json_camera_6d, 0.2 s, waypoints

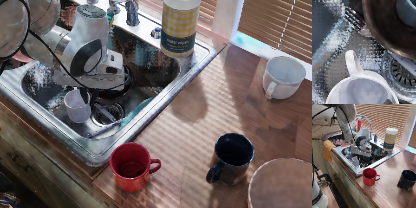R -210 -5 1027, -18 64 75, 98 9 15, 6. Camera 716, 0 -63 -78
{"arm": {"position": [-0.210, -0.005, 1.027], "rotation": [-0.032, -0.761, 0.648, 0.984, 0.091, 0.155], "gripper": 0.006}}

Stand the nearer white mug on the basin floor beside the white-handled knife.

{"arm": {"position": [-0.208, 0.000, 1.042], "rotation": [-0.024, -0.761, 0.649, 0.984, 0.097, 0.151], "gripper": 0.000}}
